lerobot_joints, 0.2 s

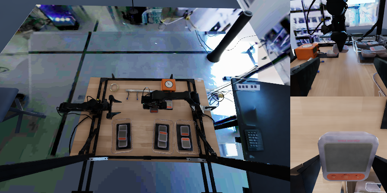R joints -2 121 111 -80 0 88, 15 -55 117, -1 -1 -100, -1 -100 1, 70. L joints -1 1 1 -1 -2 3, -1 218 185, 1 -100 0, -100 -1 -6, 80. Camera -275 24 1013, 41 0 -91, 1 -100 1
{"right_j1.pos": -2.0, "right_j2.pos": 121.5, "right_j3.pos": 110.5, "right_j4.pos": -80.3, "right_j5.pos": -0.1, "right_j6.pos": 87.9, "right_grip.pos": 87, "left_j1.pos": -0.9, "left_j2.pos": 1.1, "left_j3.pos": 1.3, "left_j4.pos": -0.8, "left_j5.pos": -1.8, "left_j6.pos": 3.1, "left_grip.pos": 100}

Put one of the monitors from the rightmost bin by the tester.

{"right_j1.pos": -6.3, "right_j2.pos": 132.9, "right_j3.pos": 119.4, "right_j4.pos": -77.3, "right_j5.pos": 0.0, "right_j6.pos": 83.8, "right_grip.pos": 70, "left_j1.pos": -0.9, "left_j2.pos": 1.1, "left_j3.pos": 1.3, "left_j4.pos": -0.8, "left_j5.pos": -1.8, "left_j6.pos": 3.1, "left_grip.pos": 100}
